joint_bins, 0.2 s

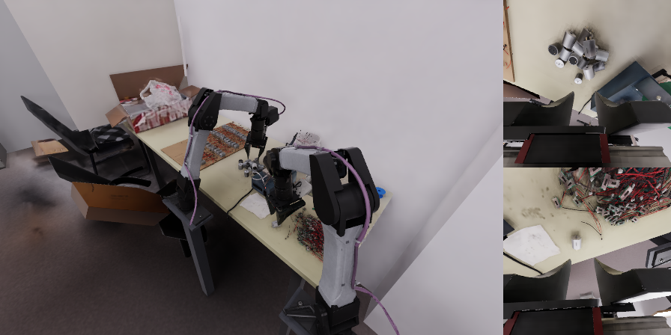R joints 60 106 80 -64 10 84, 162 -18 72, 15 -9 -99, -40 -92 2, 48. L joints -7 113 95 -70 -10 -38, 354 273 102, 7 16 -98, 52 -85 -11, 44. Camera -263 -290 647, 59 55 -59, 68 -73 0

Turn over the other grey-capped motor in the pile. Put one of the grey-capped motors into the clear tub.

128 128 128 128 128 128 138 130 141 142 123 127 122 128
